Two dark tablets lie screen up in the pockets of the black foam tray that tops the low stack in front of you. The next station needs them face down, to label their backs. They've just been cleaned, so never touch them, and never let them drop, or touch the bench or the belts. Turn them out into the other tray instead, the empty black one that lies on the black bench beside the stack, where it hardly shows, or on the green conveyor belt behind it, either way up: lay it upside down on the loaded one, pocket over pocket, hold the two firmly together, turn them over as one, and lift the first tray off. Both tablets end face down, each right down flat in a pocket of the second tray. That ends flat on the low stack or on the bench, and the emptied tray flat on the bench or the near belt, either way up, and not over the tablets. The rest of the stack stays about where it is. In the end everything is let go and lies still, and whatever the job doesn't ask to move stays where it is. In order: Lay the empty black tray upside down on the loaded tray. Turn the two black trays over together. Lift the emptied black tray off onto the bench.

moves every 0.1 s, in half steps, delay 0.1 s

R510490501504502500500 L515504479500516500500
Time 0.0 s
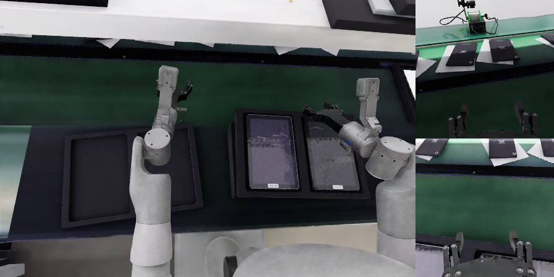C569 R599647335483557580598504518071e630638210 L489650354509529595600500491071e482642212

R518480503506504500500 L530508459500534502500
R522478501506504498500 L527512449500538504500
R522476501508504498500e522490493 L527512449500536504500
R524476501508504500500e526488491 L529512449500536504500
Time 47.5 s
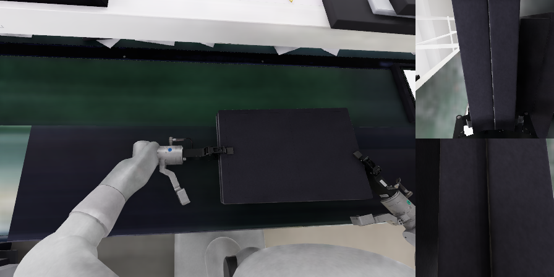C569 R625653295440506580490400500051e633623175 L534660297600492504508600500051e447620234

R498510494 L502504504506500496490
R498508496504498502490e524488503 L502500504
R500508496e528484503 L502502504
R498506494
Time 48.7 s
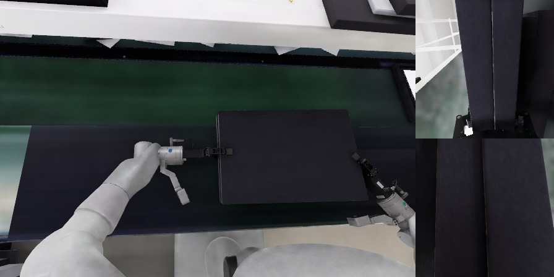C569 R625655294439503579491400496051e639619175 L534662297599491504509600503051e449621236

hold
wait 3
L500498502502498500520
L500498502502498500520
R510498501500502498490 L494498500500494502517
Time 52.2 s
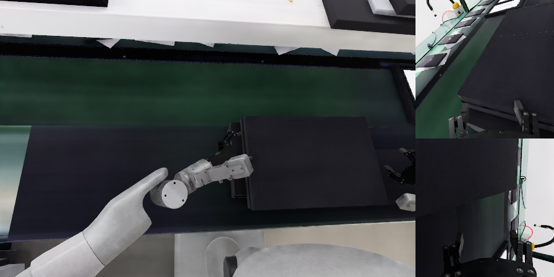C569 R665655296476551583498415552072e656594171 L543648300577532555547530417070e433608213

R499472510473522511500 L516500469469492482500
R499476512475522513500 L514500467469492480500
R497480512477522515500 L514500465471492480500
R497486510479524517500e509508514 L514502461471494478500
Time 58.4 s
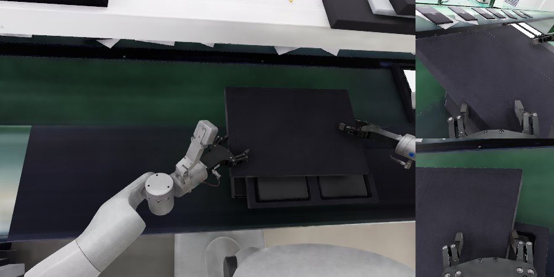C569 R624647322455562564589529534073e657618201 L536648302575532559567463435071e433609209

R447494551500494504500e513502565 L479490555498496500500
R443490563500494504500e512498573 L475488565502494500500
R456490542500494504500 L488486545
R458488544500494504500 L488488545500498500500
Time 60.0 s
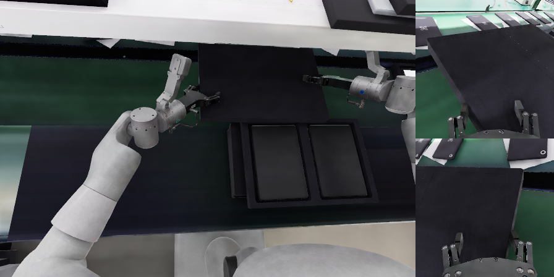C569 R603649364454564561589531534073e651618246 L516650346560541569580468449071e443618229

R464534542 L494530544500500498500
R462542542e474492541 L494538548
R468550528e478496529 L500546534
R475560515 L505556518
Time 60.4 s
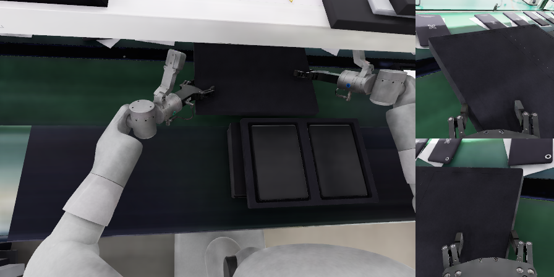C569 R599655373454564561589531534073e646616254 L512656355559541570581468451071e447620235

R478570509 L507566510
R478544503 L510540507
R480544499 L512540503
R482558499 L514552503
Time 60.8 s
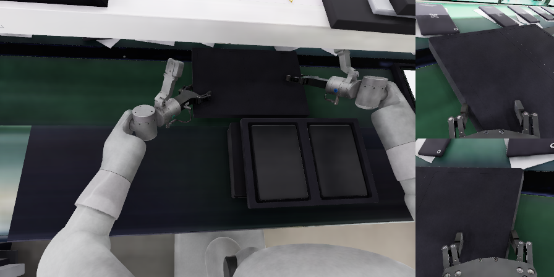C569 R598668376454564562589531535073e642617257 L511670358558541570581468451071e452623238

R482548493 L514540499
R482528493 L514520499
R482522495 L514514501
R486522495 L510512501
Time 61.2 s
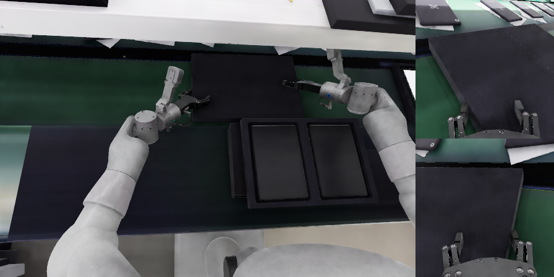C569 R598676376454564562589531535073e640618257 L511678358558541570581468451071e455624239

R488514495 L506504500
R498504498 L496498502
R510500499 L488496501
R522484499 L478482501
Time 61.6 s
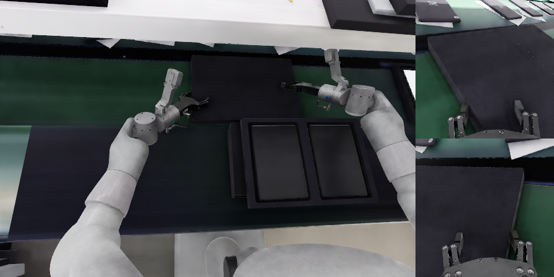C569 R598679376453564561588532535073e640619258 L511680358559540570580467450071e455625240

R532472502 L468468502
R534448504 L468444502
R532432502 L470430502
R526442503 L476440503e481490485
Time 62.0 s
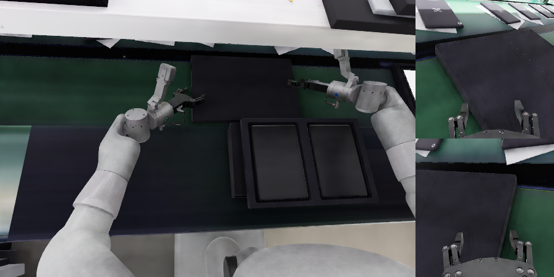C569 R602671376451564560587533536072e643616257 L505672357560540569580467450071e451622238

R520460503 L482458503e491496489
R510482501 L492480502
R508492500 L496492502
R504500500
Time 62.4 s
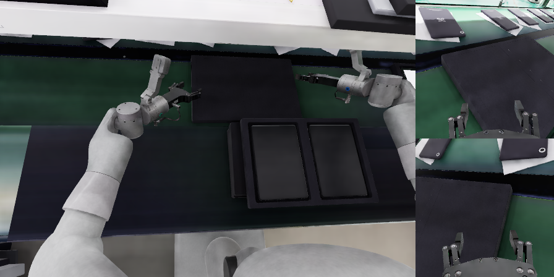C569 R605664376452563560587532536072e646614257 L503665357560540569580468450071e448621236

R504500500
R504502500 L498498502
R504502498 L498496502
R504502498 L498498502
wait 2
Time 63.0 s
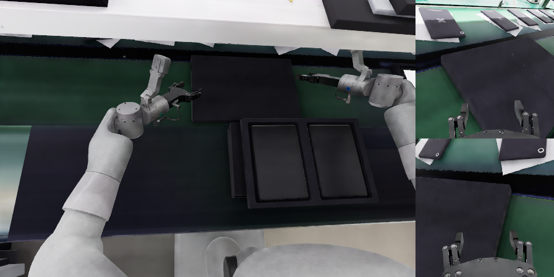C569 R605664376452563561588532536072e646614257 L503665357560540569580467450071e448621236

hold
hold
hold
hold
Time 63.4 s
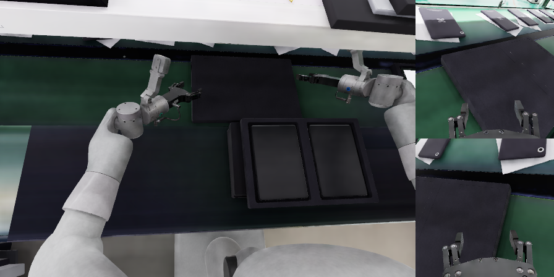C569 R606664376452563561588532536072e646614257 L503665357560540569580467450071e448621236

hold
hold
hold
hold
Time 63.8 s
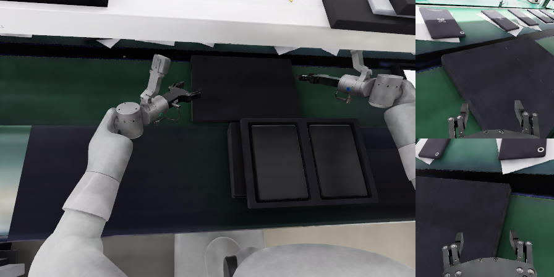C569 R606664376452563561588532536072e646614257 L503665357560540569580467450071e448621236

hold
hold
hold
hold
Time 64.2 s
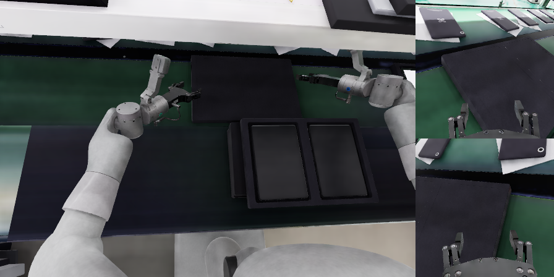C569 R606664376452563561588532536072e646614257 L503665357560540569580467450071e448621236

done
